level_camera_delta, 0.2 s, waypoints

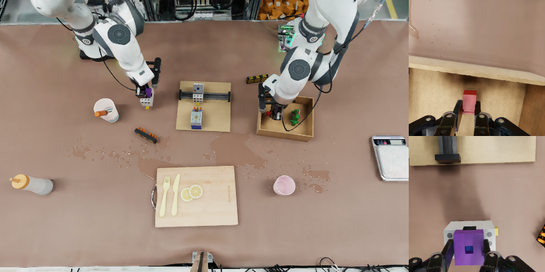R -271 947 549, -1 100 0, -4 0 -100, 40. L 299 1018 475, 1 100 1, 3 -1 100, 17. Camera 1056, -1 94 34, 100 1 0

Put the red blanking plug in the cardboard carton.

R500500500500500500460 L500508495498500501484
